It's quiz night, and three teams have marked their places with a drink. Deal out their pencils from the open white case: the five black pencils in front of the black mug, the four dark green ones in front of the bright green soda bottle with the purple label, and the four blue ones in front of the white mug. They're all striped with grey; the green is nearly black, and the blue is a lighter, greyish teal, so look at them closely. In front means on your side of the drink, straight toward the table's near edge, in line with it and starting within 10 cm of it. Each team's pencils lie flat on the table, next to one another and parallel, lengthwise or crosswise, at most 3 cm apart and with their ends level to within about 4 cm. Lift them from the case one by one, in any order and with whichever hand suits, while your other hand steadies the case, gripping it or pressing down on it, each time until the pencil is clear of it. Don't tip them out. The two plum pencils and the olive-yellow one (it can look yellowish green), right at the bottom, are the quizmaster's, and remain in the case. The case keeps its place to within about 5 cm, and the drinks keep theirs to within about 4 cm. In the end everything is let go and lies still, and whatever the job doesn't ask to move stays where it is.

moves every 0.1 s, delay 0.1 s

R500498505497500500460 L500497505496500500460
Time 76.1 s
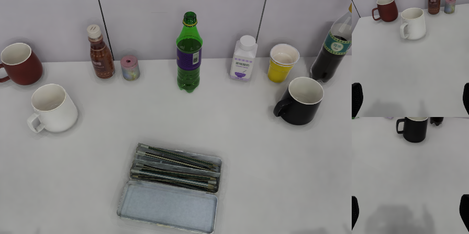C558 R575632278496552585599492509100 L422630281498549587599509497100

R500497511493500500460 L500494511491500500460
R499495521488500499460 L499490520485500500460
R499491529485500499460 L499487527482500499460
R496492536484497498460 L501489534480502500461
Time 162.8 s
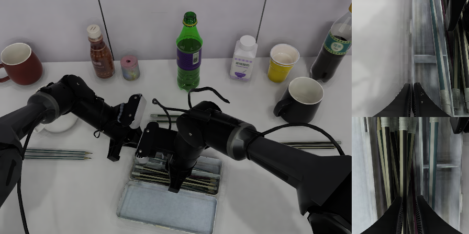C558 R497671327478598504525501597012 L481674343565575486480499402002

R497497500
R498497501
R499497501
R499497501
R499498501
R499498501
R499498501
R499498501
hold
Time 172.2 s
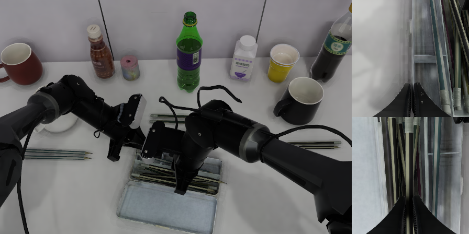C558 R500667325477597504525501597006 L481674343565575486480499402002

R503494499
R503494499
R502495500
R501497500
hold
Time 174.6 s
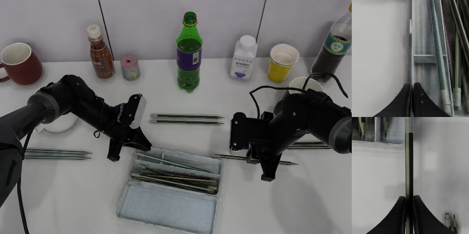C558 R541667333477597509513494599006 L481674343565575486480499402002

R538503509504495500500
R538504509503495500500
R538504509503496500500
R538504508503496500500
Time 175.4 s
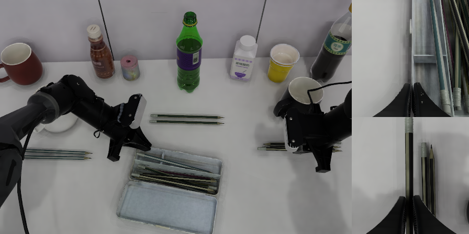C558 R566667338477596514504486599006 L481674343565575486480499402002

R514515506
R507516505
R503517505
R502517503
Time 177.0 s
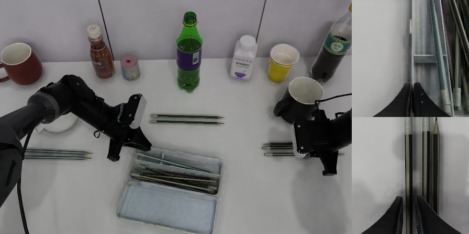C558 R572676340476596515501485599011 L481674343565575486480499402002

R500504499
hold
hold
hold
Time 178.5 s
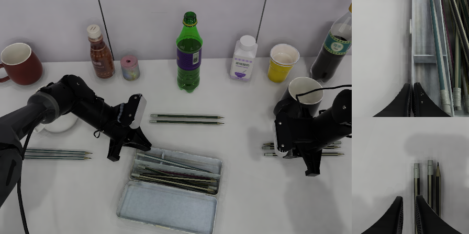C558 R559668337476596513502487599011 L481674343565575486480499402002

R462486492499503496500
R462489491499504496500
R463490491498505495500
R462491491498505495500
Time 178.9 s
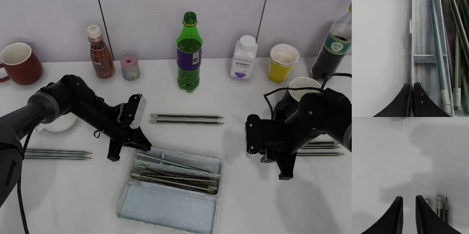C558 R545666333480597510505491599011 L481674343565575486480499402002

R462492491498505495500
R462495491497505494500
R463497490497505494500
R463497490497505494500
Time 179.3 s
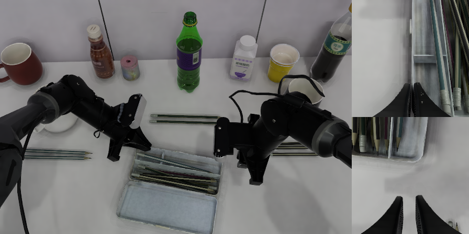C558 R534665330484598508509493599011 L481674343565575486480499402002

R463496490497505494500
R462496491497505495500
R462496491498505495500
R463496490497504494500
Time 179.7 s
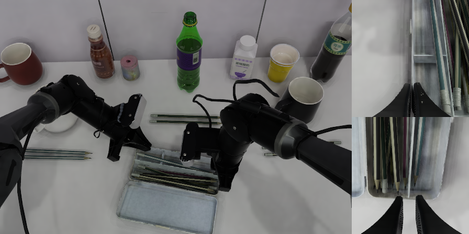C558 R521665326490599504514497599011 L481674343565575486480499402002

R466496491497504494500
R475496493498503495500
R481499495499503496500
R484501497500502497500
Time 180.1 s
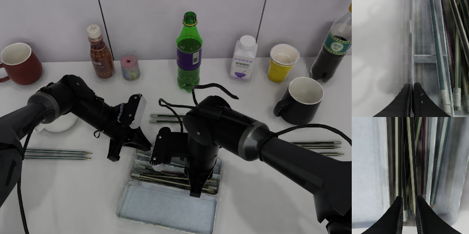C558 R508666322496600499519502598011 L481674343565575486480499402002

R485501498
R487500498502501499500
R490499499
R494500501
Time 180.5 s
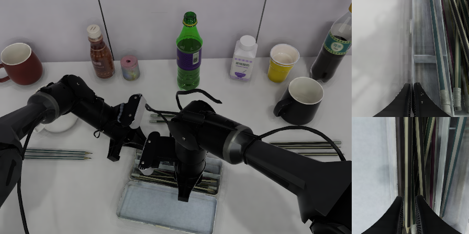C558 R504668320497600498521503598011 L481674343565575486480499402002

R496502503502501499500
R497503503
R497504503
R496504503502499499500
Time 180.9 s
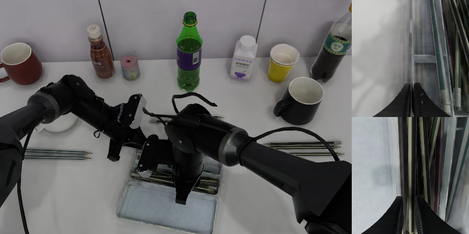C558 R504670320498600497522503598011 L481674343565575486480499402002

R497502503
R498500503
R498497503
R498496503
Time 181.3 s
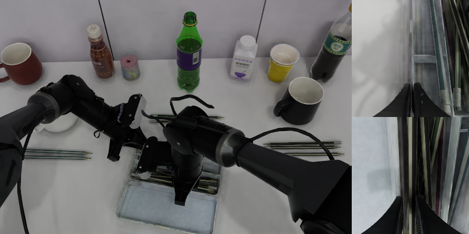C558 R503672320499600496522504598011 L481674343565575486480499402002

R498496503
R498497503
R498497502
R499498501
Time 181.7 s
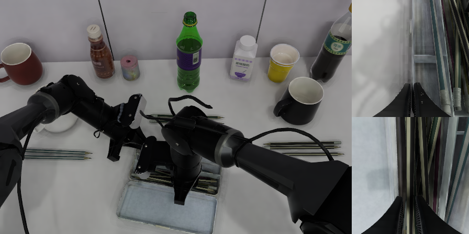C558 R503671320500600498521502598011 L481674343565575486480499402002

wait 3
R500500501
R501501501
R501501501
R501502501
R501504501
R501506501
R501507501
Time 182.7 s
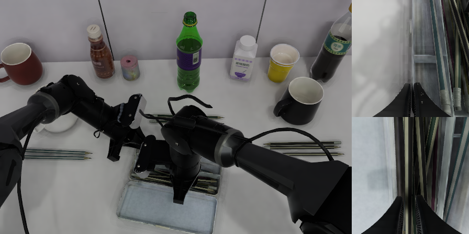C558 R503671321499600499521501598011 L481674343565575486480499402002

R502508500
R503508499
R504507498
R504506498
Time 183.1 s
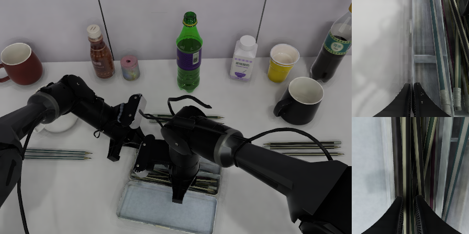C558 R502671321498600500521500598011 L481674343565575486480499402002

R504506498
R504506498
R504506498
R503505498
R502503499
R501502500
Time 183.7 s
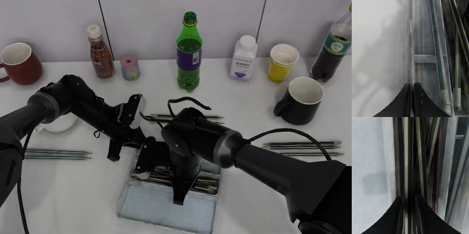C558 R503672321499600499521501598011 L481674343565575486480499402002

hold
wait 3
R500500500500500500495
R500500500500500500495
R500500500500500500495
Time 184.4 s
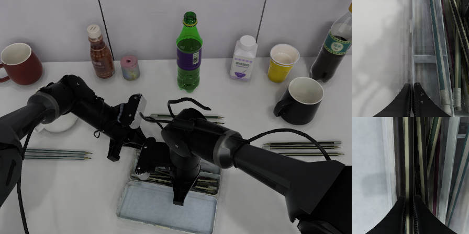C558 R503673321499600499521501598006 L481674343565575486480499402002

R500500500500500500495
hold
R500500500500500500506
hold
R500498500
R500496500
R501493500
R502489499
R506485499
R509480499502500500500
R513477498
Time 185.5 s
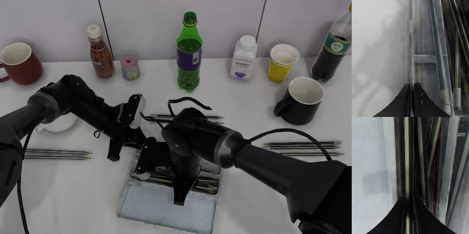C558 R503672320500600499521501598006 L481674343565575486480499402002

R516478498
R512484498
R508489499
R505493499
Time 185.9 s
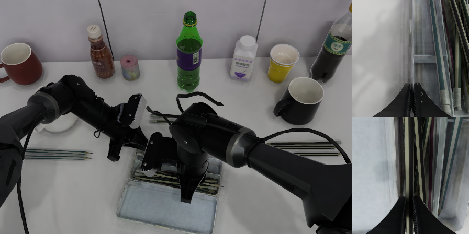C558 R506667320499600501521500598006 L481674343565575486480499402002

R504494499
R504494499
R503494499
R502495500
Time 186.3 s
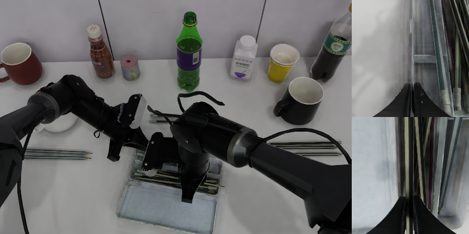C558 R507666320499600501521500598006 L481674343565575486480499402002

R502497500
hold
hold
hold
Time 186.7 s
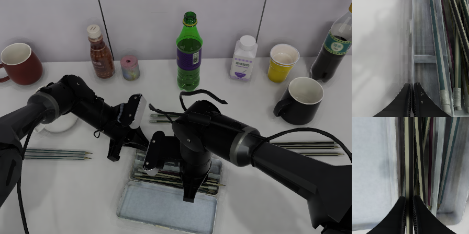C558 R507665320499600500521500598006 L481674343565575486480499402002

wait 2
R509501502
R519501504500499500500
R530502507501498500500
R535502509501497501500
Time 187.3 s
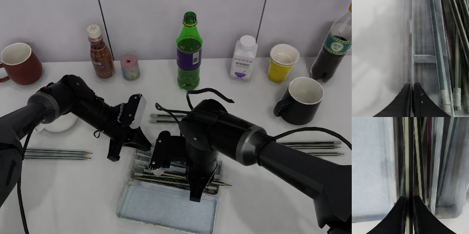C558 R512665320500600499520501598006 L481674343565575486480499402002

R537502511501497501500
R537502512501496501500
R536502511501496502500
R536502511501496502500
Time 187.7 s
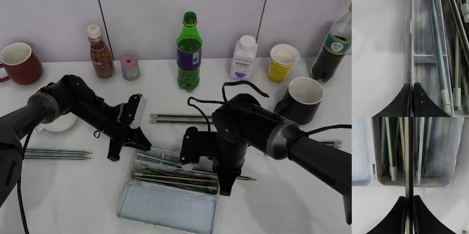C558 R525665323501600499517501598006 L481674343565575486480499402002

R536502511501496502500
R536503510501496501500
R536503510501496501500
R536503510500497502500
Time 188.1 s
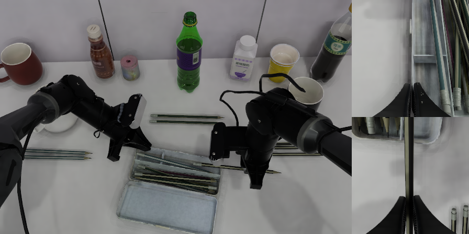C558 R539666326501600499513501599006 L481674343565575486480499402002

R536503511500497502500
R536502510501497502500
R536503510501497502500
R535503510501497502500
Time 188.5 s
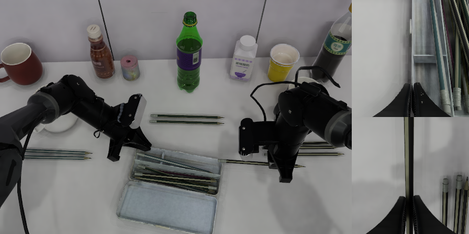C558 R553667329501600498510502600006 L481674343565575486480499402002

R535503510500496502500
R535503510500496502500
R536503510500497502500
R536503511500497502500
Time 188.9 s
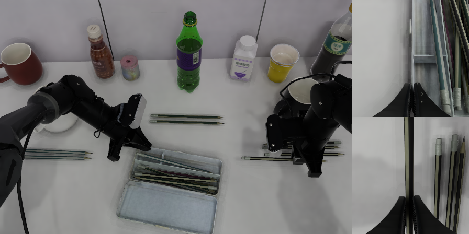C558 R565667332500600498506502600006 L481674343565575486480499402002

R532506512501497502500
R527509512501497502500
R521510511
R512513510
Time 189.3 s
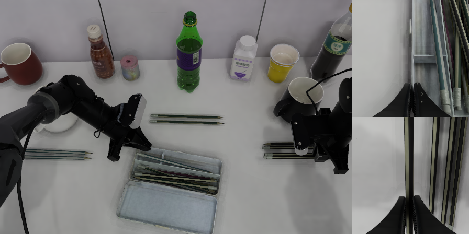C558 R578668333500600497502503600006 L481674343565575486480499402002

R504515509
R500516508
R499516505
R499516503
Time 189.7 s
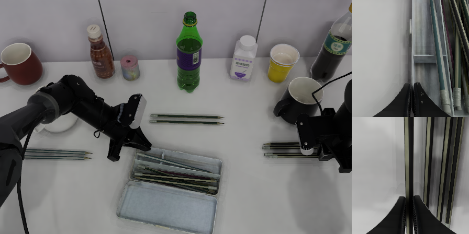C558 R581671335500600498501502600006 L481674343565575486480499402002

R498513502
R497513501
R497513501
R497515501
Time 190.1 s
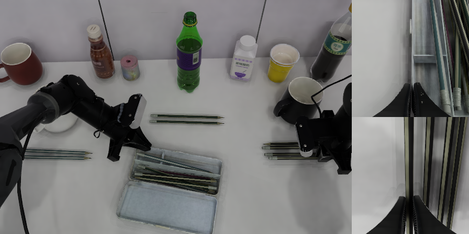C558 R582674336499600499501501600006 L481674343565575486480499402002

R497512501
R497509501
R497507501499500501514
R497507501499501501505
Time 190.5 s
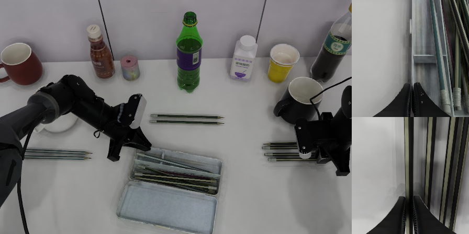C558 R582675336499600499501501600009 L481674343565575486480499402002

R497506501
R497506501
R497504501
R497503501
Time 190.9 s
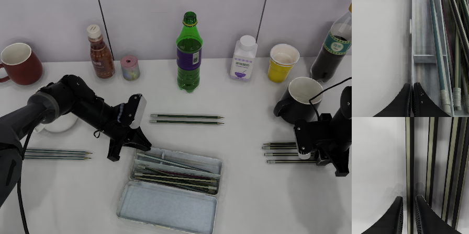C558 R582676336499600498501502600011 L481674343565575486480499402002

R498502501
hold
hold
hold
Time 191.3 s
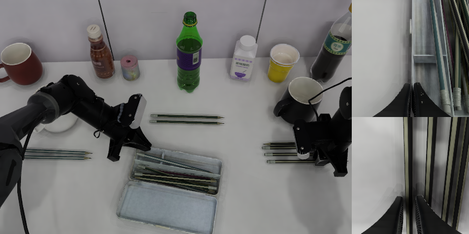C558 R581677336499600498502502600011 L481674343565575486480499402002

hold
R498490500
R497481500
R485475500
R474471499
R465472498
R462475497
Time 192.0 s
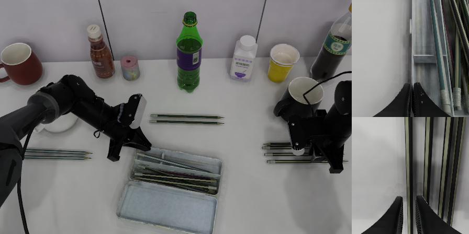C558 R576672336499600498502502600011 L481674343565575486480499402002

R461478496
R460481495
R460484494
R460487493501502500500
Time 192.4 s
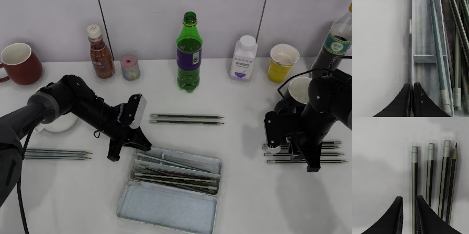C558 R562667334499600497502503600011 L481674343565575486480499402002

R460489493501503500500
R460491493502503499500
R460492493502503499500
R460494492
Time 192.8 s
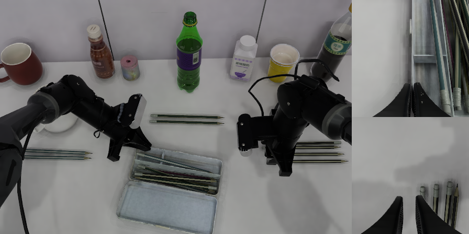C558 R548666331499600498504502600011 L481674343565575486480499402002

R461495493501502499500
R462496493
R462497493500502499500
R462497492501502498500
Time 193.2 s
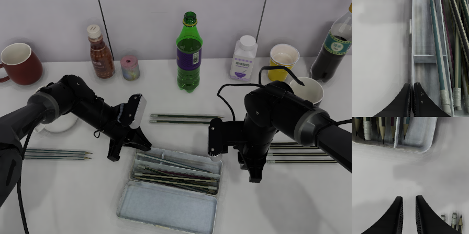C558 R534665328498600499507501600011 L481674343565575486480499402002

R462497492501503498500
R465497493
R476497496
R482501498
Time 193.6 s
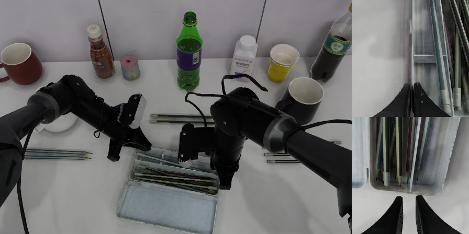C558 R521665325498600499510501600011 L481674343565575486480499402002

R486503499501501499500
R487505499
R488504500
R491501502
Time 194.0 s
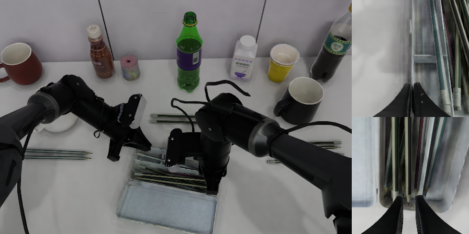C558 R516667323499600498511502599011 L481674343565575486480499402002

R495501503
R497503504502499499500
R498505505
R499506504
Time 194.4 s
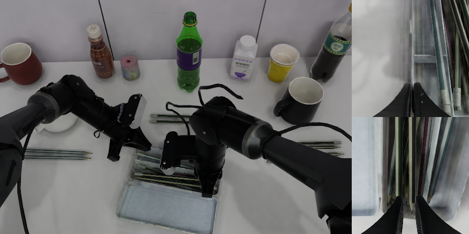C558 R514669323500600497512503599011 L481674343565575486480499402002

R499506504
R500504504
R501503502
R502501501
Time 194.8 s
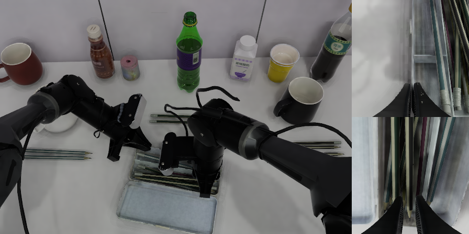C558 R513671323500600498512502599011 L481674343565575486480499402002

R502500501
R502500501
R502500501
R502500501
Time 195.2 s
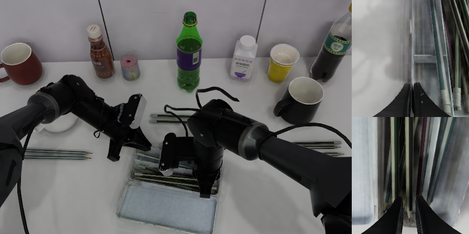C558 R514671323500600498511502599011 L481674343565575486480499402002

hold
hold
hold
hold
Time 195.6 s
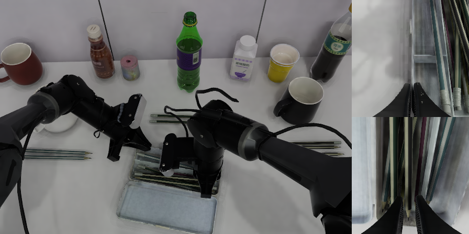C558 R514671324501600499511501599011 L481674343565575486480499402002

R499502500
R498505500
R498506500
R499507500
R500508500
R500507500
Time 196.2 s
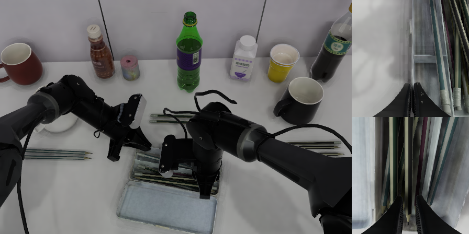C558 R514673324500600499510501599011 L481674343565575486480499402002

R500506500
R500504500
R500503500
R500502500
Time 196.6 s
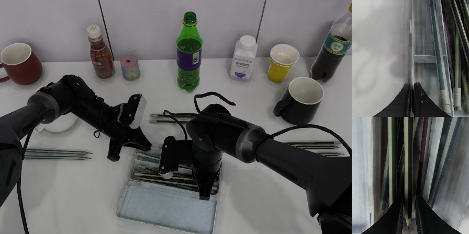C558 R513674324500600499510501599011 L481674343565575486480499402002

R500502500
R501502500
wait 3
R500500500499501500495
R500500500499501500495
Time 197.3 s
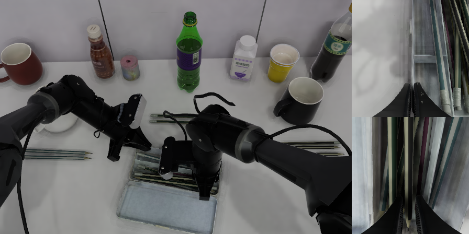C558 R513674324501600499510501599011 L481674343565575486480499402002

R500500500499501500495
R500500500500501500495
hold
R499500500500500500506
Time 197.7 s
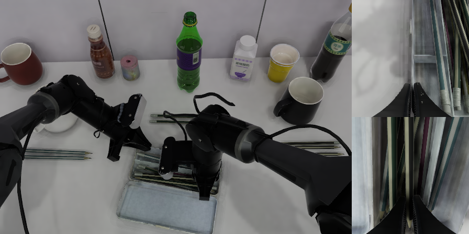C558 R514675324501600499511501599006 L481674343565575486480499402002

hold
R500498500
R500497501
R499494501
R499491501
R501487501
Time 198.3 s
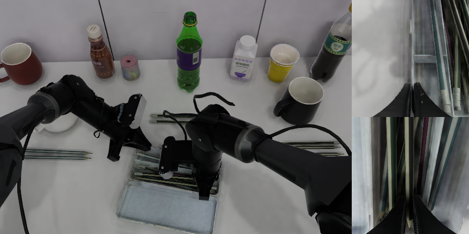C558 R513674324501600499511501599006 L481674343565575486480499402002

R503484500
R506481500
R509477500
R511476501
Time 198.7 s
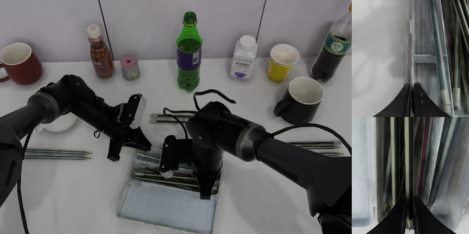C558 R514673323502600498511502599006 L481674343565575486480499402002

R513477500
R509483500
R506489499
R504493499
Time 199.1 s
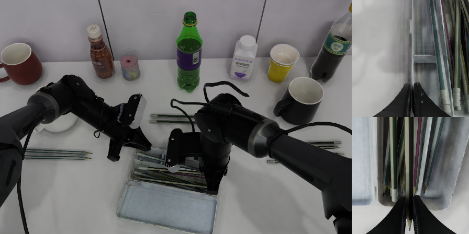C558 R517667324501600499511501599006 L481674343565575486480499402002

R503494499
R503494499
R503494499
R502496499
R502498499
